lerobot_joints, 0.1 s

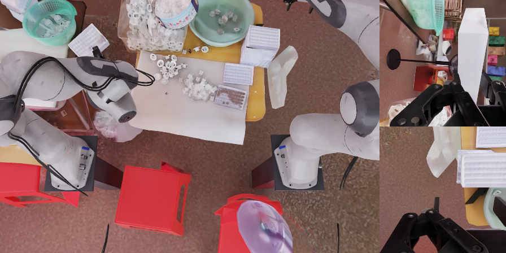R joints -3 -19 9 -129 2 109 13, 448 -417 341, -1 0 -100, 17 99 0, 74. L joints -35 -8 -22 -166 90 108 -70, 371 340 193, 87 44 -22, 19 10 98, 32. Camera -246 -28 1251, 28 0 -96, -1 -100 0
{"right_j1.pos": -2.5, "right_j2.pos": -19.3, "right_j3.pos": 8.8, "right_j4.pos": -128.5, "right_j5.pos": 2.2, "right_j6.pos": 109.2, "right_j7.pos": 13.1, "right_grip.pos": 85, "left_j1.pos": -34.6, "left_j2.pos": -8.0, "left_j3.pos": -22.5, "left_j4.pos": -166.2, "left_j5.pos": 89.7, "left_j6.pos": 107.7, "left_j7.pos": -69.6, "left_grip.pos": 36}

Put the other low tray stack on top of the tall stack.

{"right_j1.pos": -2.5, "right_j2.pos": -19.3, "right_j3.pos": 8.8, "right_j4.pos": -128.5, "right_j5.pos": 2.2, "right_j6.pos": 109.2, "right_j7.pos": 13.1, "right_grip.pos": 84, "left_j1.pos": -35.7, "left_j2.pos": -11.3, "left_j3.pos": -23.3, "left_j4.pos": -166.2, "left_j5.pos": 94.0, "left_j6.pos": 112.7, "left_j7.pos": -67.0, "left_grip.pos": 0}
